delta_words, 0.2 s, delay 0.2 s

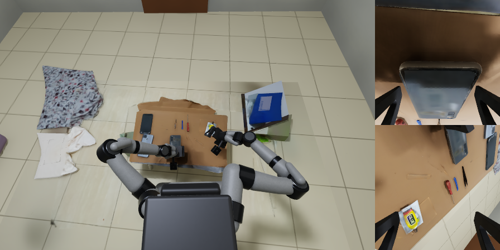R 113 1062 505, -59 76 29, -69 -65 31, 85. L -111 1202 476, 1 94 35, -100 1 -1, 82. Camera 1226, -2 87 49, 100 2 0

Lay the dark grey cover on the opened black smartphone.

R right 0 tipaway 0 open 3 L up 11 near 3 tipnear 1 open 1
